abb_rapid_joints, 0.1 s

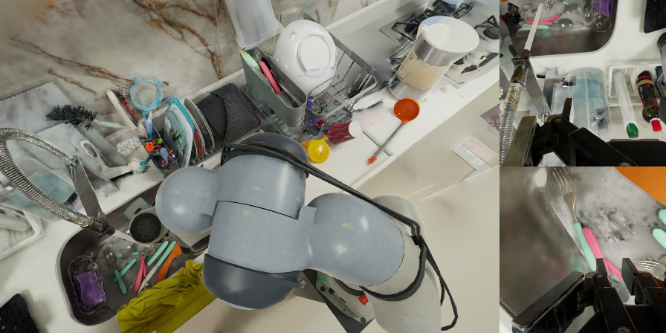R joints 49 42 -12 -117 -46 176 26, 488 101 142, 36 6 -93, -82 50 -29, 23. L joints 5 -63 5 -159 2 125 9, 346 352 594, 48 2 -88, 2 100 3, 88. Camera 131 -47 1014, 36 -26 -90, -58 -81 0
T_ROB_R: MoveAbsJ [49.4,41.8,-12.5,-117.2,-45.9,176.1,25.8], vmax, fine, tool0;
T_ROB_R: g_MoveTo 23.3;
T_ROB_L: MoveAbsJ [4.6,-63.3,5.5,-158.7,1.9,124.7,9.0], vmax, fine, tool0;
T_ROB_L: g_MoveTo 87.6;

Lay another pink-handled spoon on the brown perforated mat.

T_ROB_R: MoveAbsJ [56.1,54.1,-18.2,-104.3,-53.3,176.8,19.2], vmax, fine, tool0;
T_ROB_R: g_MoveTo 23.0;
T_ROB_L: g_MoveTo 87.7;
